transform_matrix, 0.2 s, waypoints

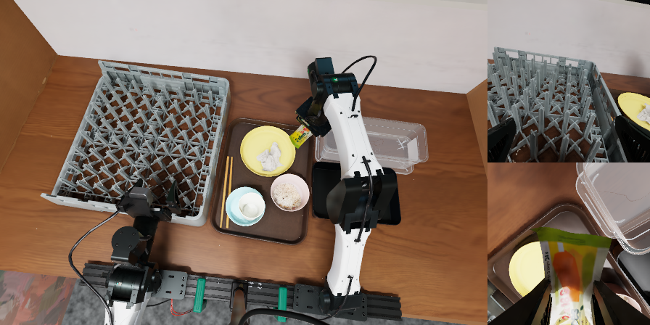R 469 -159 154, 15 1 -99, -63 -77 -10, 33. L 243 243 177, 99 -2 -11, -1 -99 13, 91. Camera 41 7 899, 37 2 -93, 10 -100 2
right matrix: 0.767 -0.625 0.145 0.469 -0.633 -0.774 0.010 -0.159 0.106 -0.099 -0.989 0.154; gripper: 0.033
left matrix: 0.116 -0.005 0.993 0.243 0.131 -0.991 -0.021 0.243 0.985 0.132 -0.114 0.177; gripper: 0.091

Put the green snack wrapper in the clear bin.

right matrix: 0.587 -0.790 0.175 0.470 -0.804 -0.594 0.017 -0.202 0.090 -0.151 -0.984 0.169; gripper: 0.025
left matrix: 0.116 -0.006 0.993 0.243 0.131 -0.991 -0.021 0.243 0.985 0.132 -0.114 0.177
